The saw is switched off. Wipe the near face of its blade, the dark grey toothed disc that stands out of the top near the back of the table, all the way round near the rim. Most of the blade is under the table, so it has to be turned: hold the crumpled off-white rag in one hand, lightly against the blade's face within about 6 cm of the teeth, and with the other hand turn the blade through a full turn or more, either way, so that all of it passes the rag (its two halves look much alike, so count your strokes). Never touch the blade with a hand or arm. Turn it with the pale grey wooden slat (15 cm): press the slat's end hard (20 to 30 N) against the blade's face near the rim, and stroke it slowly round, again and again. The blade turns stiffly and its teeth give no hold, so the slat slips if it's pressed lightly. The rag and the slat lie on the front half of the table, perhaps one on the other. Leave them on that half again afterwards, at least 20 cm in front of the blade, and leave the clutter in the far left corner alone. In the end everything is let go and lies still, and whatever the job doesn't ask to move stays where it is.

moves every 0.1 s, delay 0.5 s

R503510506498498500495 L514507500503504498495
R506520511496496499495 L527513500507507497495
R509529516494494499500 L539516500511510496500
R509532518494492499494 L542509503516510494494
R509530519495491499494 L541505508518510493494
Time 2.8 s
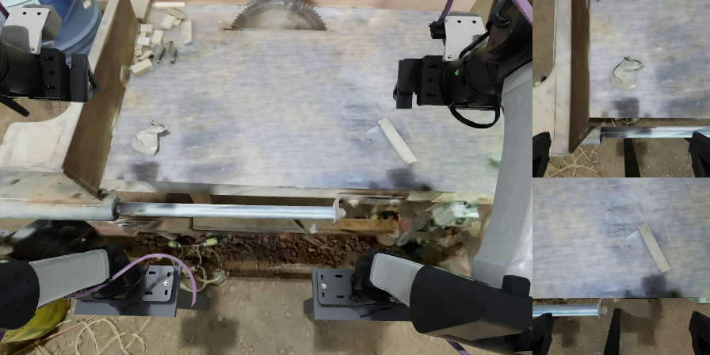C565 R566602333502588548600500497090 L418603338502587548600499497090

R507528520496490499500 L541505511519509492500
R507528520496490499494 L542506513518510492495
R507529520496490499495 L544505512518510491495
R507530519496490500500 L543503513519509491500
R507529519495490500494 L544502513519509491494
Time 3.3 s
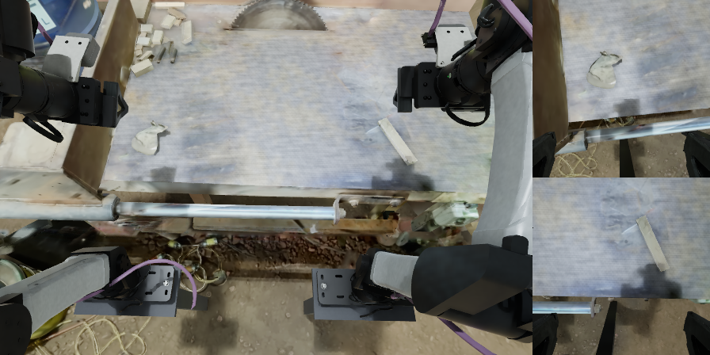C565 R569613338501592540600498501080 L432613334512585552598497483080

R507530518495490500494 L543501513519508491494
R506530518495490500500 L542500513520508491500
R506530517495491500494 L541499513520507491494
R507530517495491500495 L541498513520507490494
R507531517494491500500 L542496514520507490500
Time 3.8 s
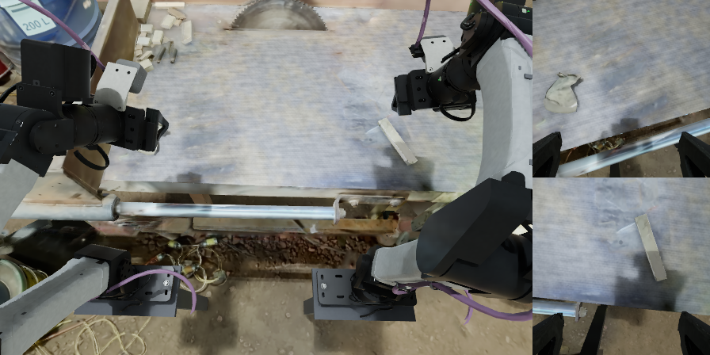C565 R573623344499594534599497510074 L447622334526577558594493467074

R508530517494491500494 L542496514520508489495
R509528518495491499494 L543496514520508489495
R510525519496491499500 L544496514520508489500
R511523520496491498494 L545495513520508488494
R512524519495491498495 L546493513521508487494
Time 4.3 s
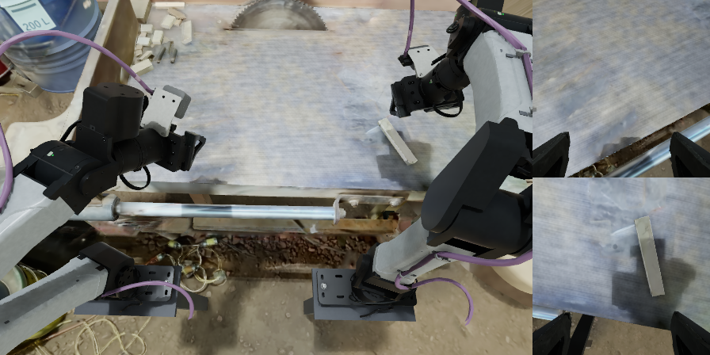C565 R576636351497597526598498520065 L464631333541567563587492452065

R511524517495492498500 L543489512520508487500
R508517511496494499500 L533483512518505488500
R507514509496494499494 L528478512517505488495
R506511508497495499494 L525478511517504489495
R506511507496495499500 L524484508514505491500
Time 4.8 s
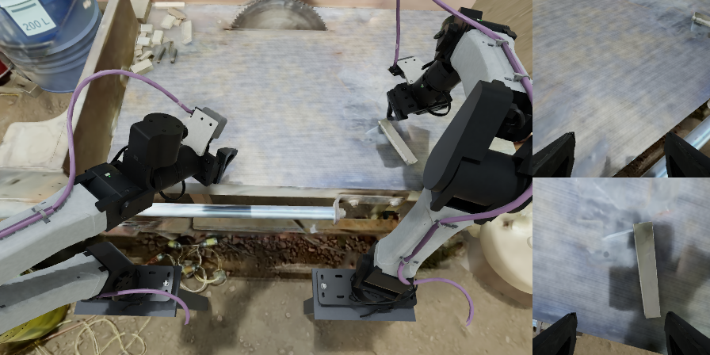C565 R580649358495598517595500530057 L481641333554555563578495438056

R504512504496496500500 L521487505512504492500
R504510503496496500500 L518485505511503492500
R503507502497497500500 L515484505511503493500
R503506502497497500500 L513486505510503494500
R503506502497497500500 L512488504509502494500
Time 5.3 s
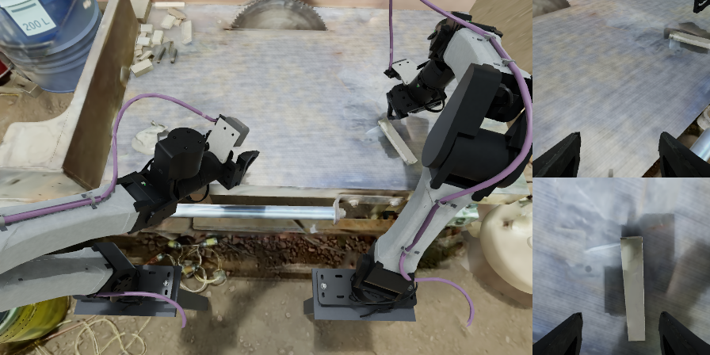C565 R583657363496599514593499536050 L492644334563543564572496431050

R502506502497497501500 L512489503508503495500
R502507501496498501500 L512490502508503495500
R501505500497498501500 L508488503507502495500
R501503498497499501500 L506488502506501496500
R500501497497499501500 L504487502505501496500
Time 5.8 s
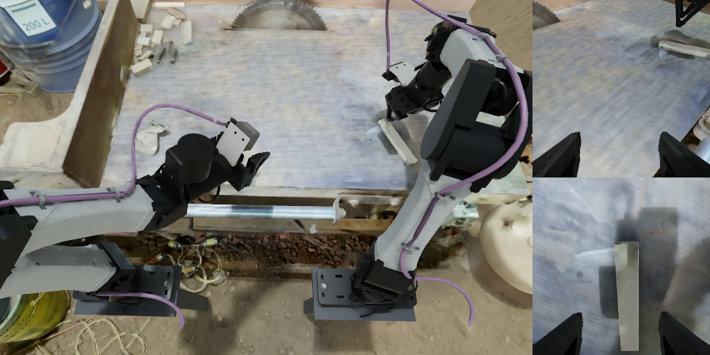C565 R584660365497599511592499539050 L498645335568536564569499428050

R500501497497499501500 L504489502505501496500
R500501497497499501500 L503490501504501497500
R500502496497499501500 L503490502504500497500
R499502495497499501500 L502492501503500498500
R499501495497500501500 L502494501
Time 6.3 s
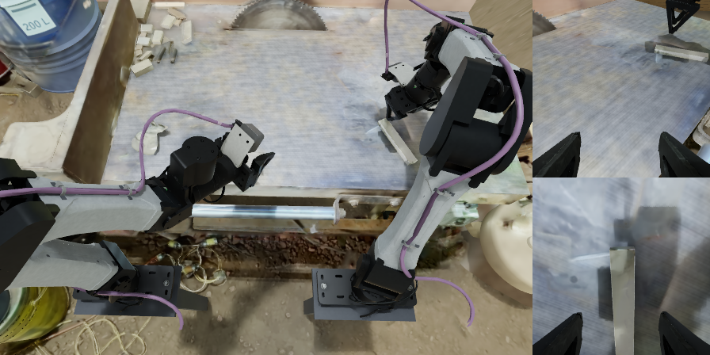C565 R584662367497599510591499540050 L500645335569534564568500426050

R499500496 L501497501
hold
hold
hold
hold
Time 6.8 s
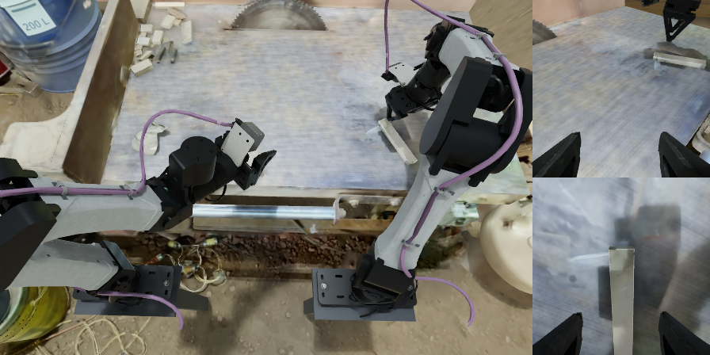C565 R585662366496600509591499541050 L501643335570530564567500426050

hold
R497514507501500500495
R495525512501500500495
R494533516
R494530513
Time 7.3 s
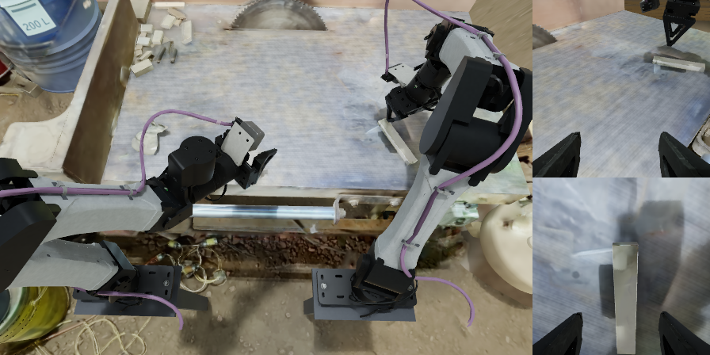C565 R584662366496600508591501541050 L501642335571529565567500426050

R493524511
R494519509
R495519507
R495520505
R495517503
R495515502
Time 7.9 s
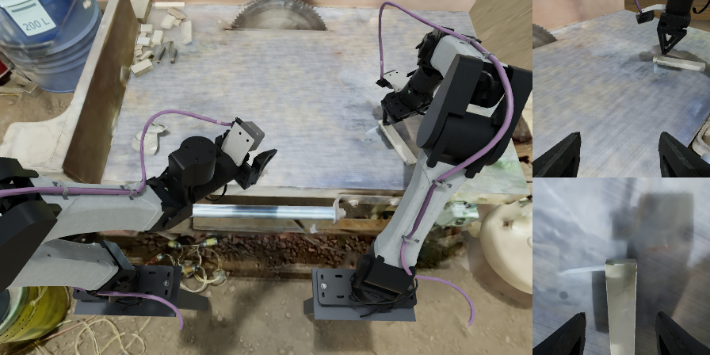C565 R584670368495600507591501541046 L501642335571529564567500426050

R495514502
R495515502
R494516501
R494514500
R494511500
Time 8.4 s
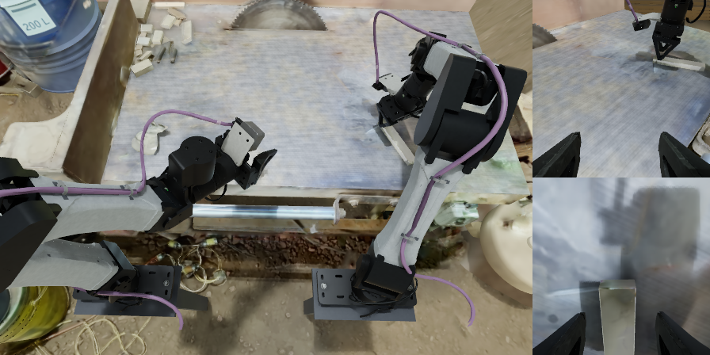C565 R584675370496600508591500541046 L501642335571529564567500426050

R495508500
R495507500
R495506500
R495507499
R496506499
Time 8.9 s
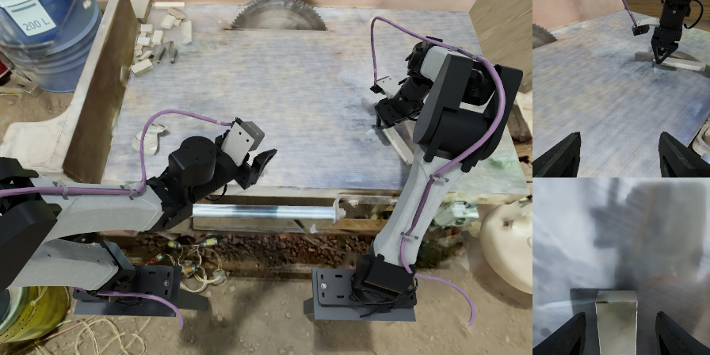C565 R584679371496600508591500541046 L501642335571529565567500426050

R497504499
hold
hold
hold
R500499500500500500460
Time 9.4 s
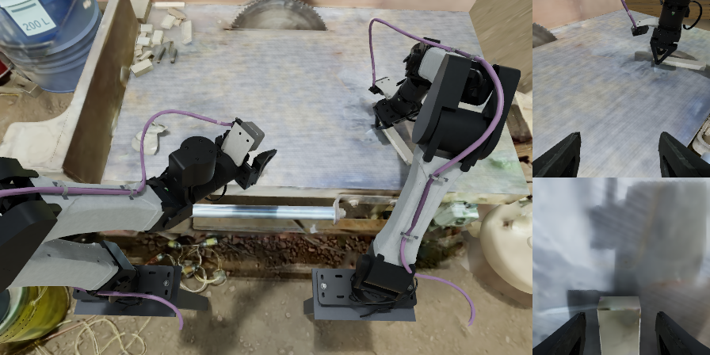C565 R583680371496600509591500541046 L501642335571529564567500426050

R500499500500500500460
R500499500500500500475
R500499500500500500477
R500499500500500500477
R500499500500500500477
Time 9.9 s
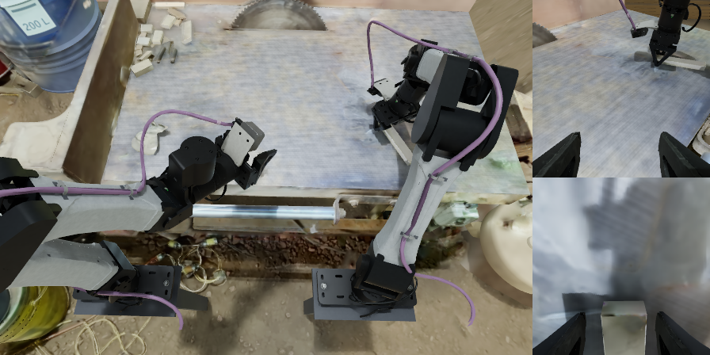C565 R583680371496600509591500541025 L501642335571529564567500426050

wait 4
R500484500 L502500501
R500469500 L504502503501500499500
R500462500 L504502504
R496453503502504500490 L506500505503500497500
R491448503502508500490 L508495507504500495500
R484453503502515500490 L510493509505500495500
R479461503501520499490 L510492509505500494500
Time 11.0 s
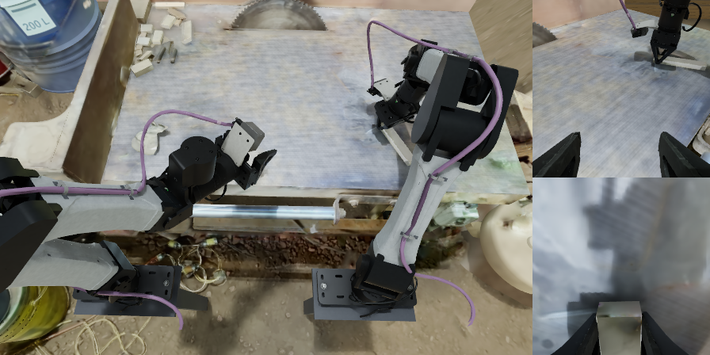C565 R582680370496600507591501541025 L501643335570530564567500426050

R476471501500524500490 L510490509506500494500
R476476501500527500490 L510491508505500494500
R478476503501528499490 L509492508505500494500
R479474504502529499490 L510492508505501494500
R479473505503529499490 L509493508505501495500
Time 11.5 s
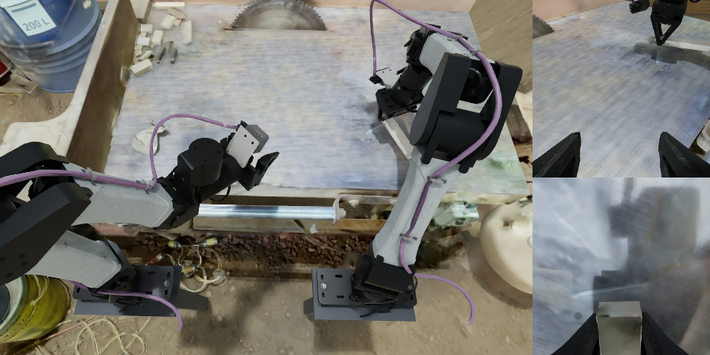C565 R579670371496600506594502533025 L503648337570531564567500426050

R479472506503529499490 L509493508505501495500
R479471506503529499490 L510493508505501495500
R479472506503529499490 L510494507505501495500
R478474504503530499490 L509495507505500495500
R478475503502530499490 L509495507505500495500
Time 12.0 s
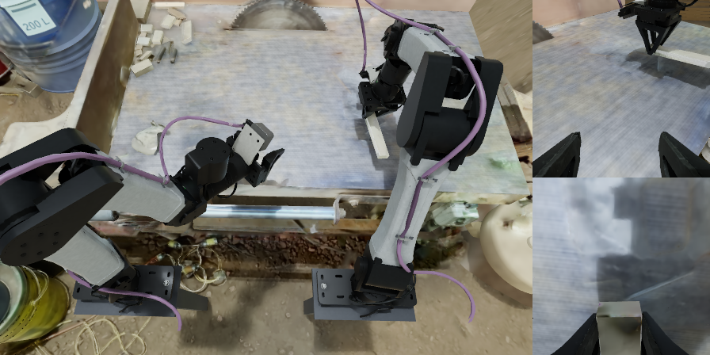C565 R568668371497600502600503505025 L506649340571528565568501426050

R478475504502530499490 L509495507505500495500
R479475505502529499490 L509495508505501495500
R487480503502522499490 L506493505504501495500
R489485501501520499490 L505493504504501496500
R491488500500519499490 L505493503504501496500
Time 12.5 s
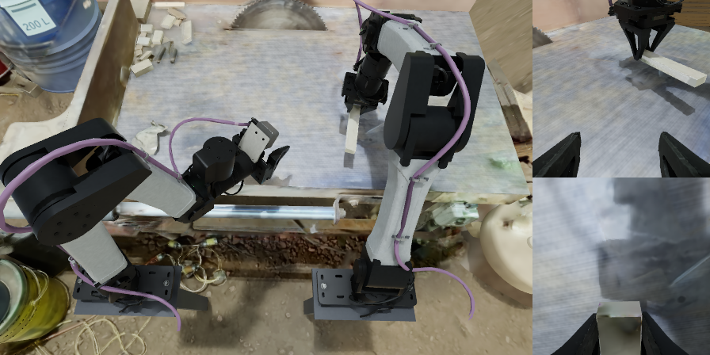C565 R557665372498600501596502473025 L509651343571524566568501426050

R490487502500518499490 L506495504504501496500
R492489502501513499490 L505496503503500497500
R494492501500512499490 L504496502503501497500
R496496500499511499490 L503495502503501497500
R495495501499511499490 L503496502503501497500
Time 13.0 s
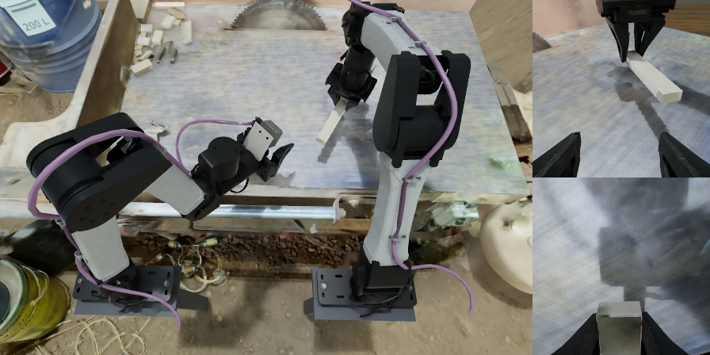C565 R549661373499600501585502447025 L511652345572521566568501426050

R494495502499510499490 L504497502502501498500
R493495501499510499490 L504497502502501498500
R494495500499509499490 L504496502502500497500
R497496500500507499490 L502497501502501498500
R500497501500504499490 L501497500
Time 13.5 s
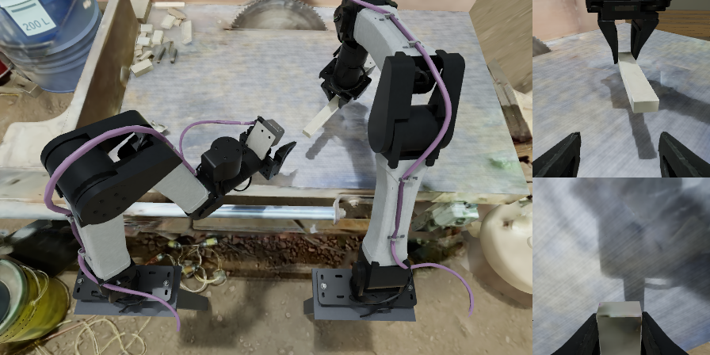C565 R545659373499600501576502435025 L512652346572519566568501426050

R502497501 L501496500
R502497501 L502496499
R502497501 L501496499
R503497501 L501497499
R502497502 L501498499
